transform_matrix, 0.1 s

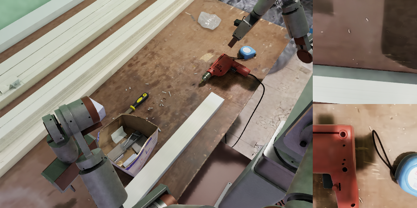R 397 -428 137, 28 2 -96, -3 -100 -3, 84. L 478 439 149, 2 2 -100, 4 -100 -2, 84. Camera 141 504 914, 35 -45 -82, -79 -61 0
right matrix: 0.960 -0.035 0.279 0.397 -0.041 -0.999 0.018 -0.428 0.278 -0.029 -0.960 0.137; gripper: 0.084
left matrix: 0.999 0.042 0.018 0.478 0.042 -0.999 0.024 0.439 0.019 -0.024 -1.000 0.149; gripper: 0.084

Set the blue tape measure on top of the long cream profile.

right matrix: 0.960 -0.017 0.279 0.396 -0.024 -0.999 0.022 -0.430 0.278 -0.028 -0.960 0.134
